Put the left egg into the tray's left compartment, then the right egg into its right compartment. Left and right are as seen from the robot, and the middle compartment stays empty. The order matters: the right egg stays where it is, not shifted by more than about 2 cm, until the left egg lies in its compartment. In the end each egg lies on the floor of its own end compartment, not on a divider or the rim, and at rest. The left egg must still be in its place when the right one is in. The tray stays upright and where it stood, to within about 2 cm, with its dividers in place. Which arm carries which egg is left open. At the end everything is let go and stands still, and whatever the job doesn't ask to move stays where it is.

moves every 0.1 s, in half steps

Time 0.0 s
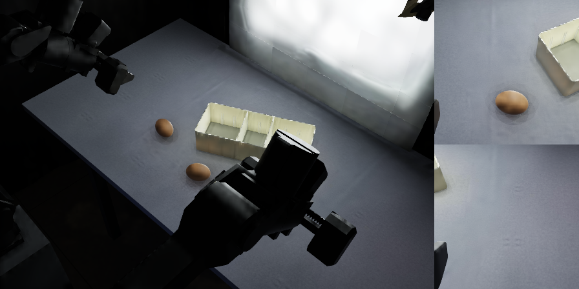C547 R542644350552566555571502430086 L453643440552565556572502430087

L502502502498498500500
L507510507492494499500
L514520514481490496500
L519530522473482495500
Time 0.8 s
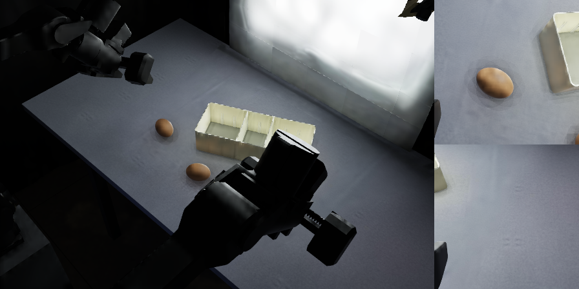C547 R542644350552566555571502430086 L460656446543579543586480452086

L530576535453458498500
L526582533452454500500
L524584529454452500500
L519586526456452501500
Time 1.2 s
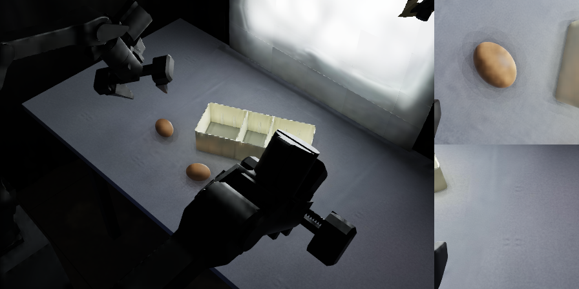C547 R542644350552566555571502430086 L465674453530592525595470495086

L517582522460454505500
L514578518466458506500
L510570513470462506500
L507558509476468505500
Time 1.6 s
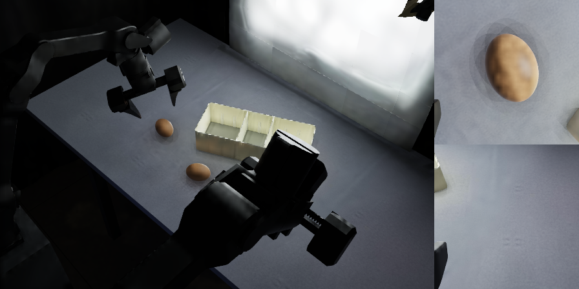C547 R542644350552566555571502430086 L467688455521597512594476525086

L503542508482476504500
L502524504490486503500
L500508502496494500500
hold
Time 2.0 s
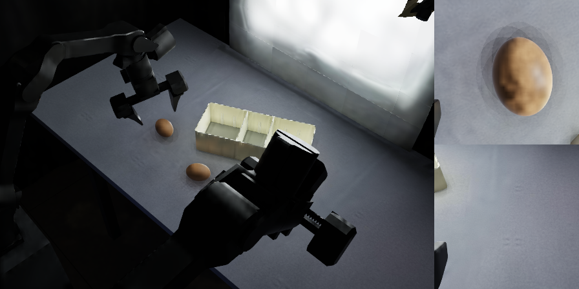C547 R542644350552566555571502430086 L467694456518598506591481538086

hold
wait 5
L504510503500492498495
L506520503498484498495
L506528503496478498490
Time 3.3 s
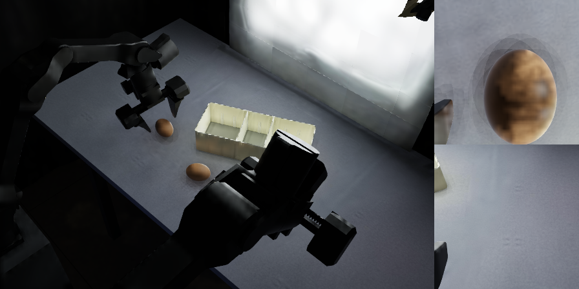C547 R542644350552566555571502430086 L469702457519598507581481555068

L504528502498498500490
L502522502500500500490
L502516502500500500490
L502510500500500502495
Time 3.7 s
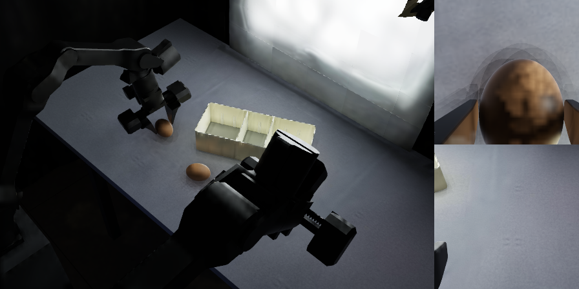C547 R542644350552566555571502430086 L470706457518598507581481555048

L500506498500500502490
L500502498500500500490
L500500500500500500490
L500488500500500500490
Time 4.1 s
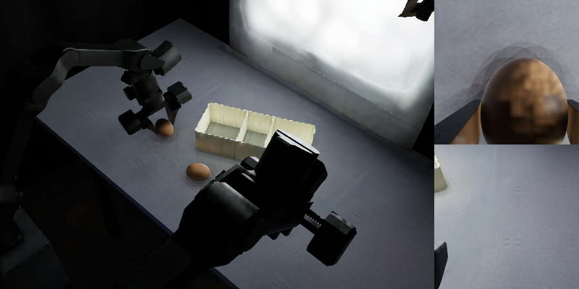C547 R542644350552566555571502430086 L470706457518598507581481555041

L500474500500500500495
L500470500500502500490
L502470498500502500495
L502470498506508499495
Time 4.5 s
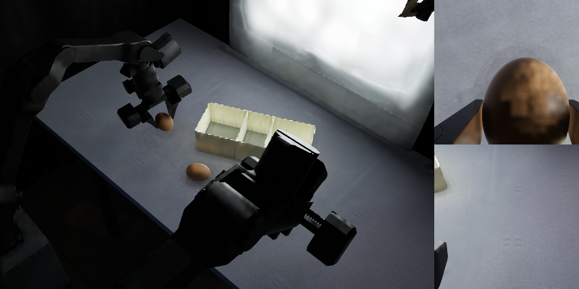C547 R542644350552566555571502430086 L470701457518598507581481555040

L502470500510514499495
L502472500512516499505
L502472500512516499500
L502472500512516501500
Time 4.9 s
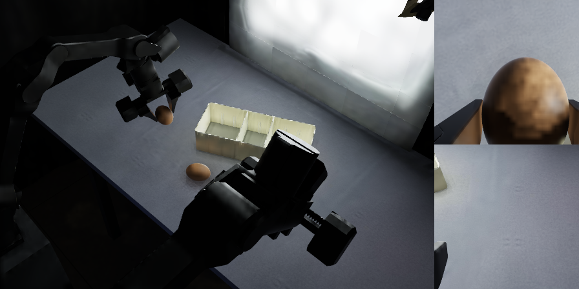C547 R542644350552566555571502430086 L471695458520597512586476545040

L504472500512516501500
L506470499514516498500
L506470497514516498500
L504470500512514501500
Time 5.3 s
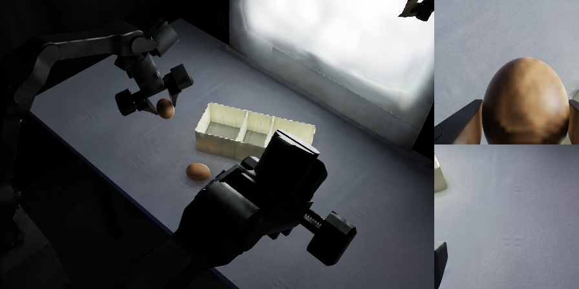C547 R542644350552566555571502430086 L472689458523596519591472531040

L504470500512514501500
L502482500508508501500
L500494500
hold
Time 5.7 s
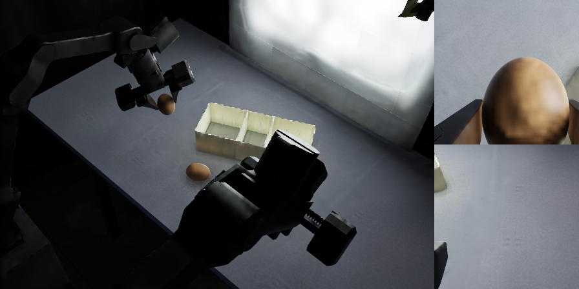C547 R542644350552566555571502430086 L473685457524595522592471525040

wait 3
L512500497502508502500
L522500497504512503500
L528500497505514505500
L530498494505514505500
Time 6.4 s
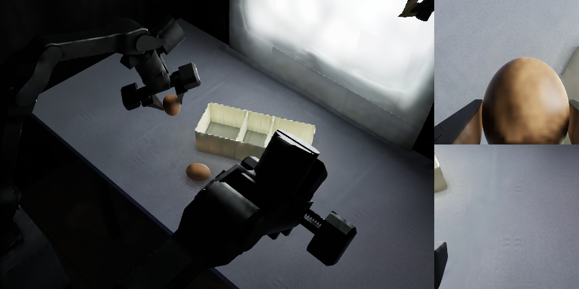C547 R542644350552566555571502430086 L476685457523595522594472519040

L530498496507516505500
L528500497507516505500
L528500497505514505500
L528500495505514505500
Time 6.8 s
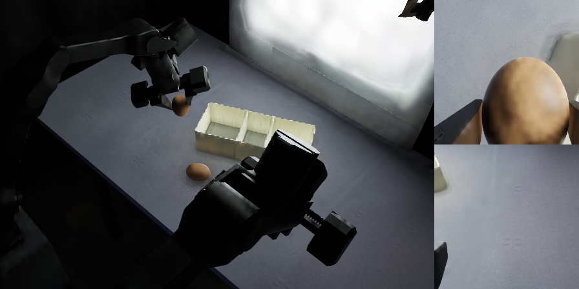C547 R542644350552566555571502430086 L483685456522595524597475506040

L528498495505514505500
L528498495505514505500
L530500494505514505500
L528498495507514505500
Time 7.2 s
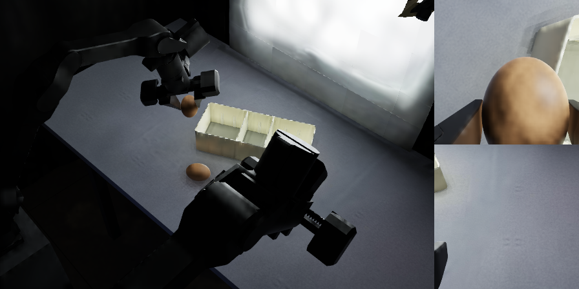C547 R542644350552566555571502430086 L488685456522595524598478497040

L528500497507514505500
L528500497505514505500
L530500496504514503500
L528500495505514505500
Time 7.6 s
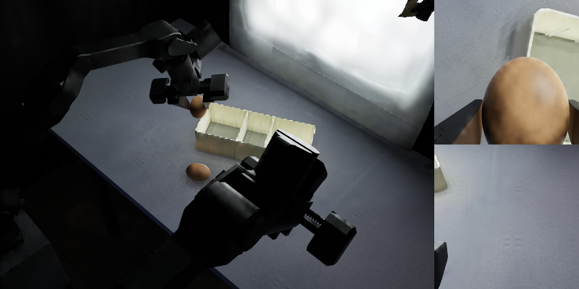C547 R542644350552566555571502430086 L494685455521594526597482486040

L528500495507514505500
L530500494507514505500
L530500496506512503500
L528502497505512505500
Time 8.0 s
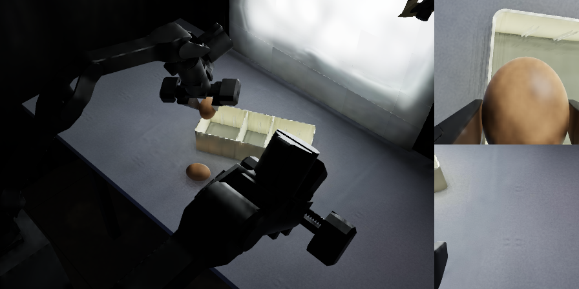C547 R542644350552566555571502430086 L500685454521594528596486476040

L528506495506512503500
L526510495508512503500
L526512497508512501500
L524516497506512503500
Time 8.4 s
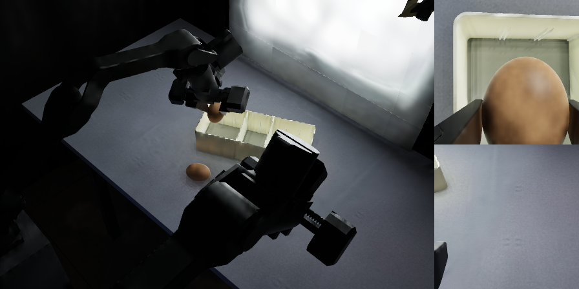C547 R542644350552566555571502430086 L505687454522593531594489467040

L522518497506512503500
L520522498507512505500
L518524498507510505500
L514524498505510505500
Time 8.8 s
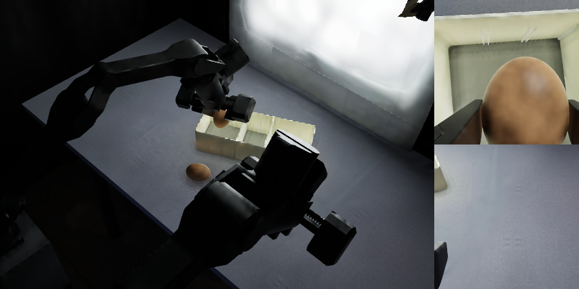C547 R542644350552566555571502430086 L509692453522592533591493460040

L510528499503510508500
L508528499503510510500
L506528499503508508500
L506528497501504506500
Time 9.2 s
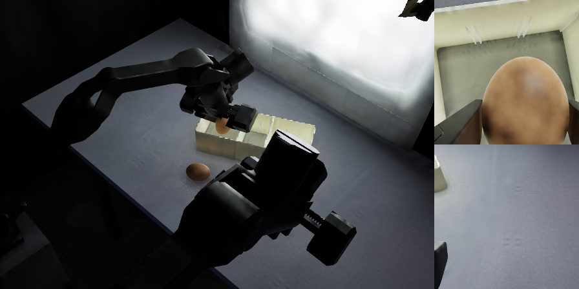C547 R542644350552566555571502430086 L510696453520592534589498454040

L504528498
L500530500
L500528500
L500522500
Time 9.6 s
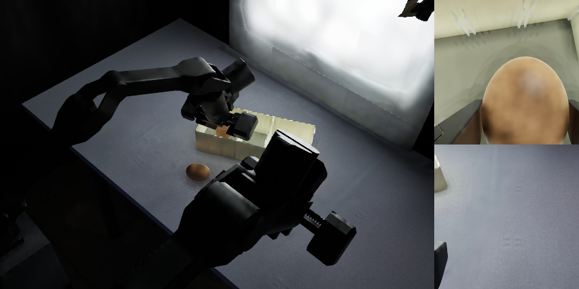C547 R542644350552566555571502430086 L510703453518592534589499454040

L500512500500500500514
L500504500500500500513
L500498500500500500508
L500496500
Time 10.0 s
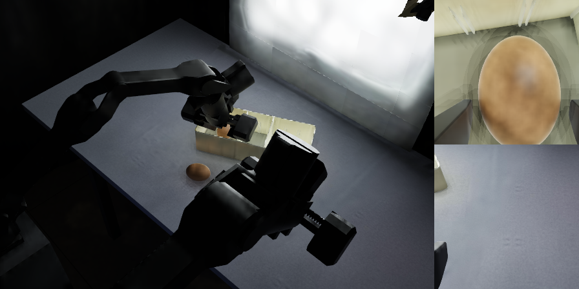C547 R542644350552566555571502430086 L510704453519592534589499454052

L500484500
L500474498502500498500
L500472498
L500472496
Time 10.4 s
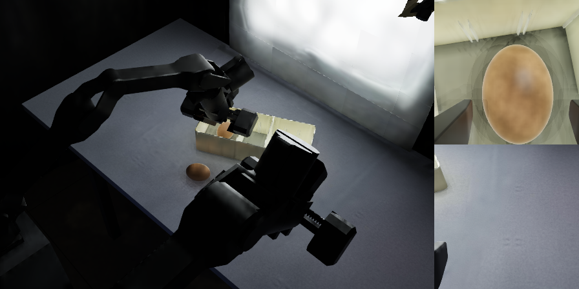C547 R542644350552566555571502430086 L510700453519592535589499454052

L498470496500502498500
L495472495
L497470494
L497472494502500498500
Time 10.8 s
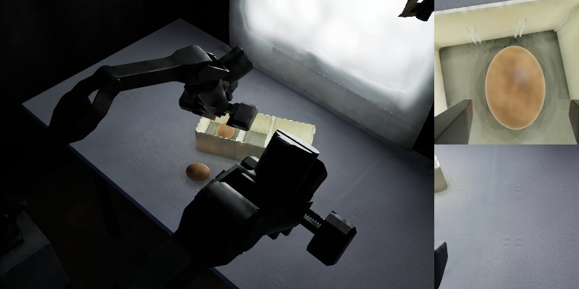C547 R542644350552566555571502430086 L510693452520592535588498453052

L498470496
L495472495
L498482496
L500494498
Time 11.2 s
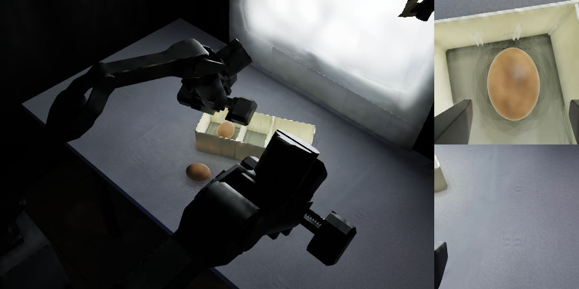C547 R542644350552566555571502430086 L509689451522591536588497453052

hold
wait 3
L493492507500500498500
L474472519502500496500
L446444541505498493500
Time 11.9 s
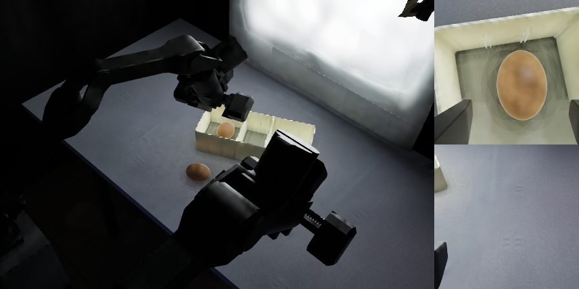C547 R542644350552566555571502430086 L506685454523590536588496454052

L416422556509496493500
L392412557511496491500
L374406554513496490500
L364410545513496492500
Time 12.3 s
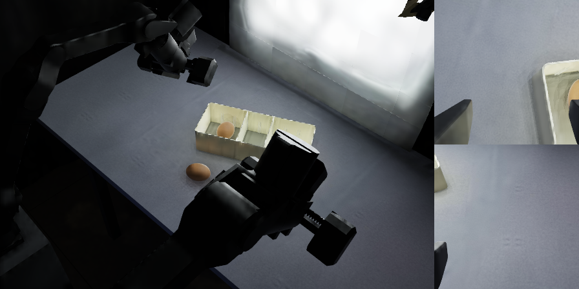C547 R542644350552566555571502430086 L487670464527586543589494456052

L365418530515494492500
L373432517515494494500
L392448505513496494500
L417462500512498497500
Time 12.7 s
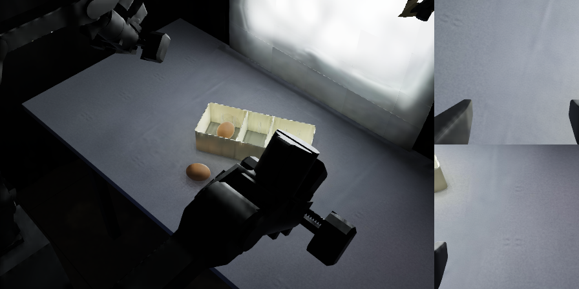C547 R542644350552566555571502430086 L460654468530579553591494459052

L449478498508498499500
L480492498
L496498498
hold
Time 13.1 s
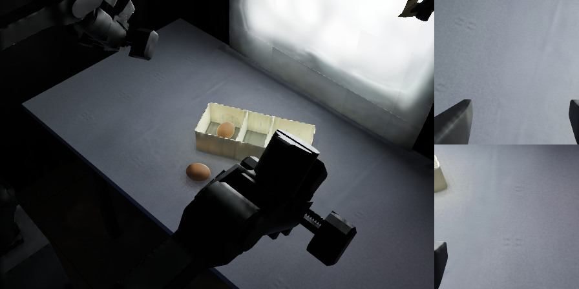C547 R542644350552566555571502430086 L456652468530578555591494459052

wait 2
R498500504498498500500
R498504520492490497500
R497508541483478494500
R491516561475468493500
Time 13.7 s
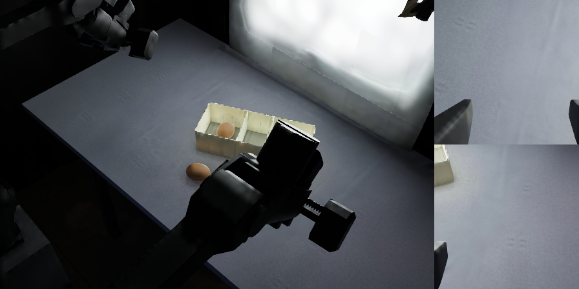C547 R541645356547569555578496438086 L456652468530578555591494459052

R485522578469458490500
R475530596464448486500
R467540607460440485500
R455552614458436483500
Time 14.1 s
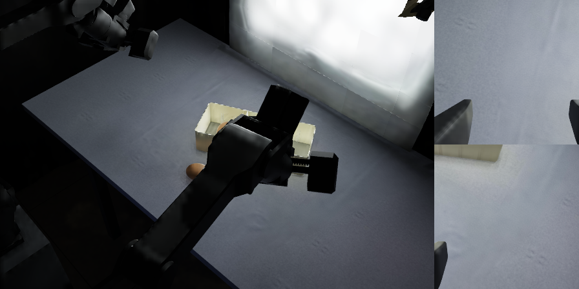C547 R536652376533579552594477475086 L456652468530578555591494459052

R442562618457430481500
R428570618459426481500
R417580613459424481500
R408586604461422480500
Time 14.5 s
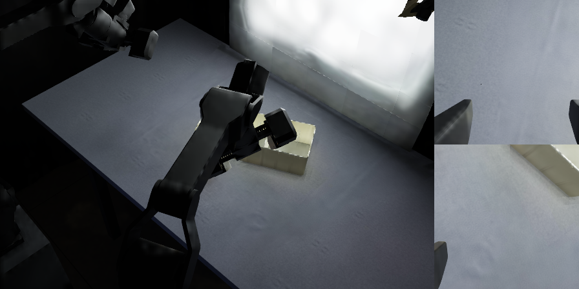C547 R520668398519589541588466533086 L456652468530578555591494459052

R402590592463424480500
R401590578468428482500
R405584562472434483500
R413576547476442487500
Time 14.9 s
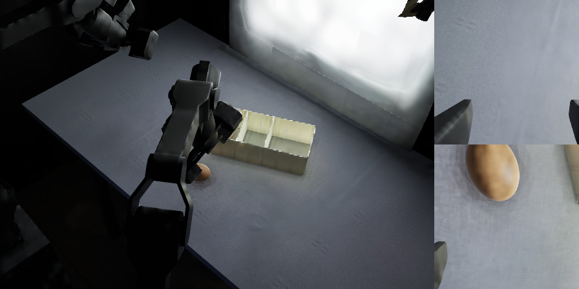C547 R500686413511595529557470577086 L456652468530578555591494459052

R427564533481454490500
R446548521485466492500
R467530510491480495500
R491510505498492498500
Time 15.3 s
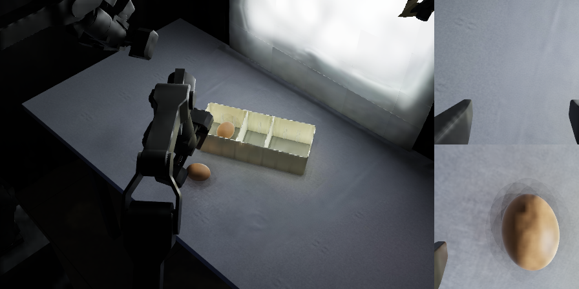C547 R491694416509597522538476589086 L456652468530578555591494459052

hold
hold
hold
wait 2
R500510504500492498495
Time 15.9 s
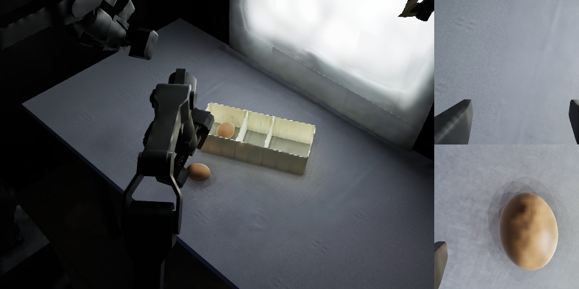C547 R491694416509597522538476589086 L456651468530578555591494459052

R499518510499484494495
R501524512499480494490
R501524510499480494490
R501524510500484496492
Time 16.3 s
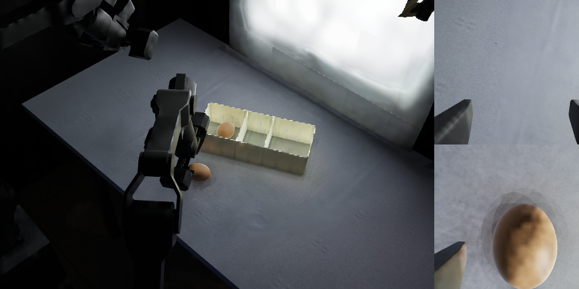C547 R491699418510597524524475594067 L456651468530578555591494459052

R503526508498490496500
R501524508500494498490
R503522508500498500495
R503520506500500500490
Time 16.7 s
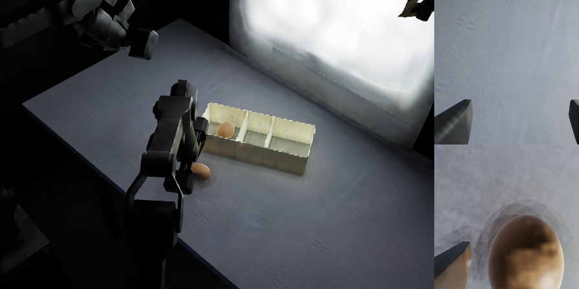C547 R491704419510597523521475595058 L456651468530578555591494459052

R502512504500502500490
R500508502500500500490
R500506502500500500490
R500502500500500500490
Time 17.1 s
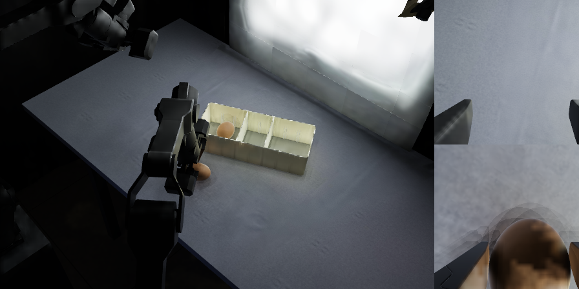C547 R492705420510597523521475595041 L456651468530578555591494459052

R500498500500500500490
R500488500500500500495
R500476500500500500495
R500472500500500500495
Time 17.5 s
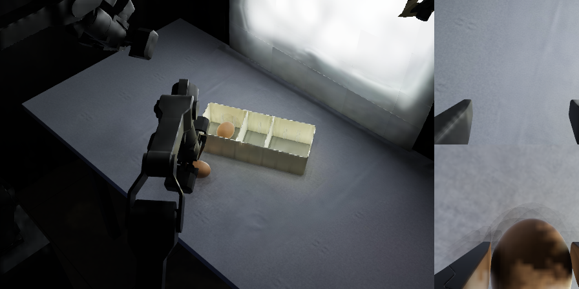C547 R492703420510597523521475595039 L456651468530578555591494459052

R502472500500500500505
R502474502504512503500
R502474502509522509500
R502472502511530511500
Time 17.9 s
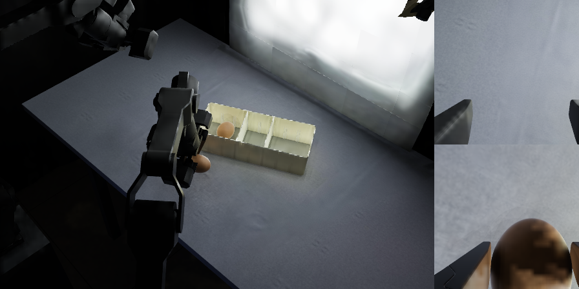C547 R492698420509596526530473591039 L456651468530578555591494459052

R504472500510530513500
R504472500510530513500
R504472502512530513500
R504472502512530513500
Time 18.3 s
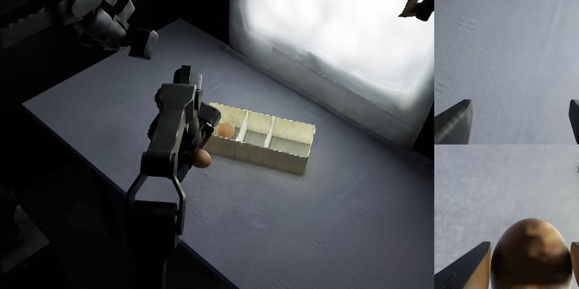C547 R493693420508595530548470582039 L456651468530578555591494459052

R504472502510528513500
R506472501510528513500
R506472501512530515500
R504472502512530515500
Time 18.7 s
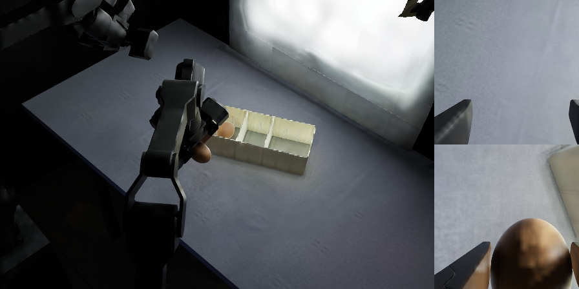C547 R494687421506593536569470566039 L456651468530578555591494459052

R504474500510528515500
R502484500505516509500
R502494500502506504500
hold
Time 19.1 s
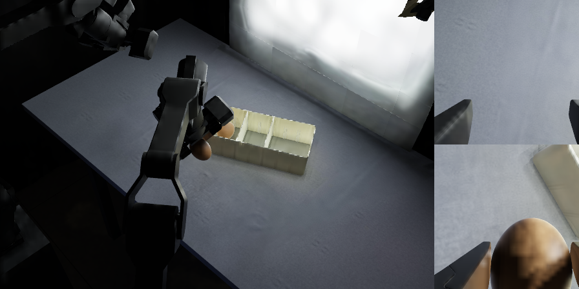C547 R494684421505592538577472558039 L456651468530578555591494459052

hold
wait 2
R507500505502504502500
R527498521511516507500
R557496541520530512500
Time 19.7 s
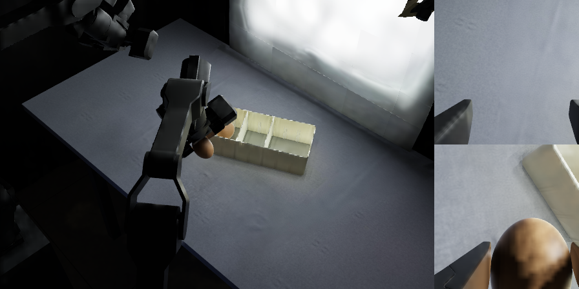C547 R497684424506590542581471551039 L456651468530578555591494459052

R589494556528544519500
R610490563537554524500
R628486563544558527500
R638482556546556529500
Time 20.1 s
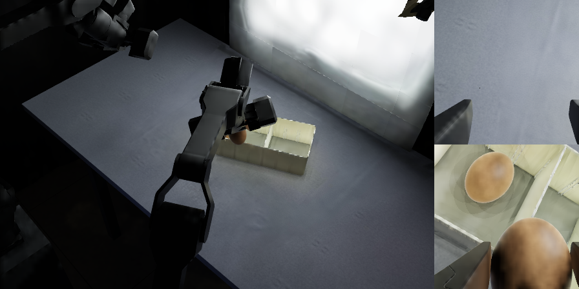C547 R517683435511581558596476516039 L456651468530578555591494459052

R640476543546552529500
R635476530541548525500
R619478518537540522500
R592482509530528516500
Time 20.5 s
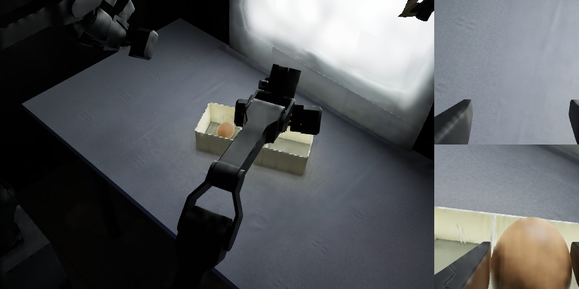C547 R543679441522564574597494477039 L456651468530578555591494459052

R555488505519516510500
R523496503509506505500
R504498502
hold
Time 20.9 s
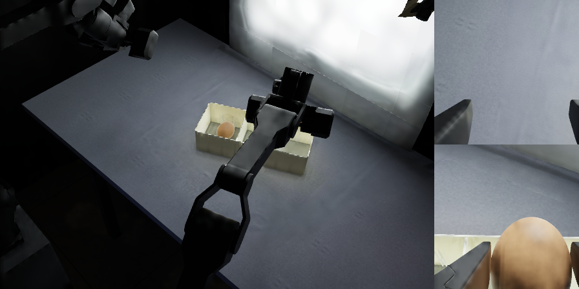C547 R550678442524559577595500470039 L456651468530578555591494459052

hold
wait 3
R500512502498502500500
R504524502
R506530501496500500500
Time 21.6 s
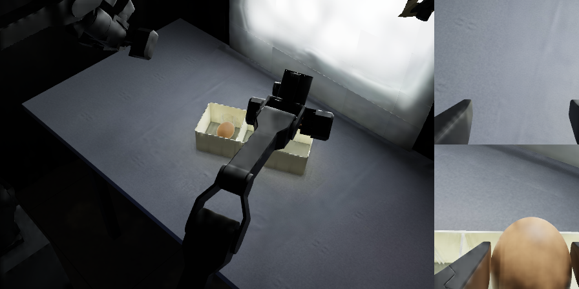C547 R551680442524560577595500469039 L456651468530578555591494459052

R506530501
R504528503496500502500
R504530503
R502528504
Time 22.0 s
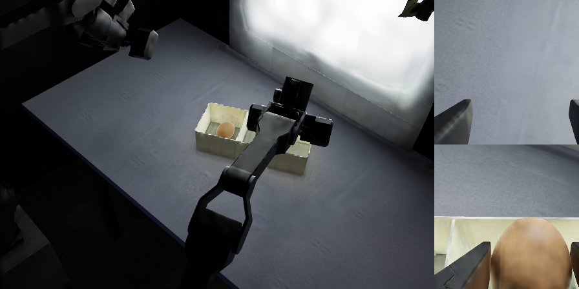C547 R551686443524561575595501469039 L456651468530578555591494459052

R502526502498502500500
R500530502496502500500
R504530500496500502500
R502528500496500502500
